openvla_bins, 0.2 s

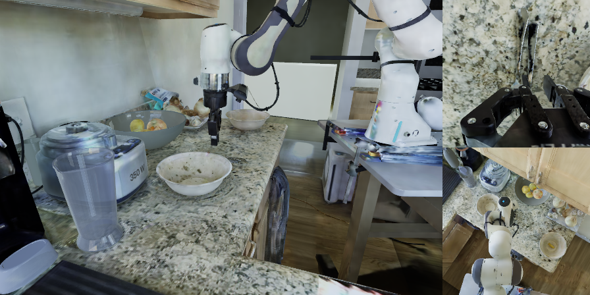R -20 -24 888, -1 93 37, -13 37 -92, 29. Camera 384, 0 -93 -37

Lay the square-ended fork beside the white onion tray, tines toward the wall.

128 128 128 128 128 128 83
